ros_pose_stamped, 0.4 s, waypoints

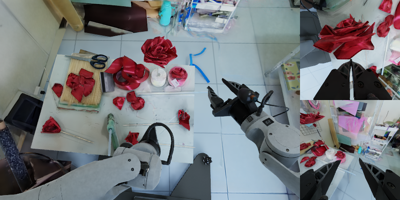R 540 -155 153, 78 44 -45, 49 -87 0, 59. L 339 33 44, 32 -15 -94, 94 -5 33, 2. Camera 269 41 734, 32 3 -95, 11 -99 1
right_pose: {position: {x: 0.5399, y: -0.1549, z: 0.1530}, orientation: {x: -0.822, y: -0.216, z: -0.509, w: 0.133}}
right_gripper: {position: 0.0594}
left_pose: {position: {x: 0.3392, y: 0.0332, z: 0.0437}, orientation: {x: 0.723, y: 0.667, z: 0.067, w: 0.165}}
left_gripper: {position: 0.0016}

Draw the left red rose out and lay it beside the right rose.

right_pose: {position: {x: 0.5399, y: -0.1549, z: 0.1529}, orientation: {x: -0.822, y: -0.216, z: -0.510, w: 0.134}}
right_gripper: {position: 0.0603}
left_pose: {position: {x: 0.3364, y: 0.0363, z: 0.0298}, orientation: {x: 0.720, y: 0.672, z: 0.062, w: 0.159}}
left_gripper: {position: 0.0197}
